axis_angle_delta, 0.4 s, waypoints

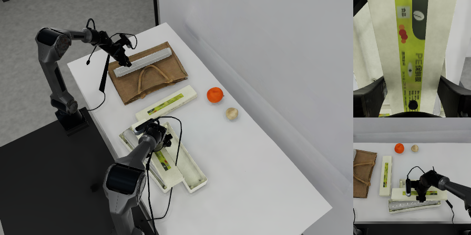R 242 -37 142, 1 17 -99, -100 1 0, 70. L 351 458 152, 45 0 -90, 2 100 0, 40. Camera 85 -472 1157, 26 44 -86, 86 -52 0

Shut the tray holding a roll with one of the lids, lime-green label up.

right position: -2.8 1.9 0.6; rotation: -0.09 -0.02 1.00 8.7; gripper: 2.9
left position: 1.1 2.6 -1.2; rotation: -0.10 -0.89 -0.45 2.2; gripper: 4.0
